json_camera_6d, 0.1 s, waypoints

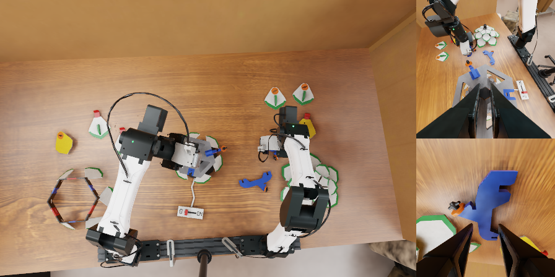R 296 35 1098, 22 22 95, 3 -97 22, 42. L -39 56 860, 73 25 64, -24 97 -10, 16. Camera 1115, 1 -12 -99
{"right": {"position": [0.296, 0.035, 1.098], "rotation": [-0.975, 0.019, 0.222, 0.031, -0.975, 0.220], "gripper": 0.042}, "left": {"position": [-0.039, 0.056, 0.860], "rotation": [0.644, 0.080, -0.761, -0.241, 0.965, -0.102], "gripper": 0.016}}

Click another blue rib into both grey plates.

{"right": {"position": [0.295, 0.040, 1.102], "rotation": [-0.976, 0.022, 0.218, 0.029, -0.973, 0.228], "gripper": 0.041}, "left": {"position": [-0.037, 0.050, 0.863], "rotation": [0.625, 0.056, -0.779, -0.231, 0.966, -0.115], "gripper": 0.000}}
